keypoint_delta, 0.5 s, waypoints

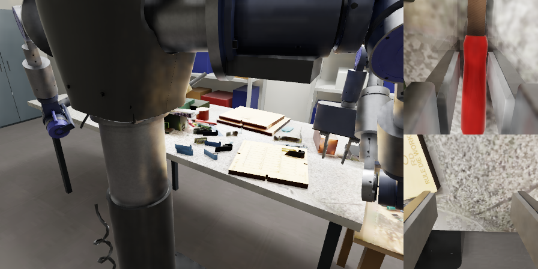R 424 373 696, -3 100 0, 82 3 -57, 48. L -325 484 1182, 7 99 12, -44 14 -88, 18. Camera 503, 0 39 92, 100 -1 0

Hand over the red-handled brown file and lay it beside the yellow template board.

R500500500504500497496500503 L501442482497499498482507467
